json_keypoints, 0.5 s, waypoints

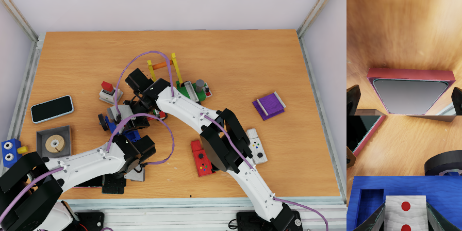R 308 165 56, -31 66 -68, 91 42 0, 36. L 154 197 23, 1 39 -92, -100 0 -1, 92. Camera 0 -3 863, 40 -1 -92, -1 -100 1
{"right": {"points": [344.4, 85.4, 137.7, 282.3, 153.1, 55.6, 333.0, 176.4, 55.4]}, "left": {"points": [153.0, 150.8, 134.1, 98.3, 197.0, 22.7, 210.3, 197.5, 24.2]}}

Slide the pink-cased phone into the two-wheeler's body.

{"right": {"points": [344.3, 85.4, 137.7, 287.2, 155.3, 55.6, 327.9, 174.0, 55.4]}, "left": {"points": [152.4, 153.1, 125.0, 96.5, 200.7, 14.7, 208.7, 200.8, 15.0]}}
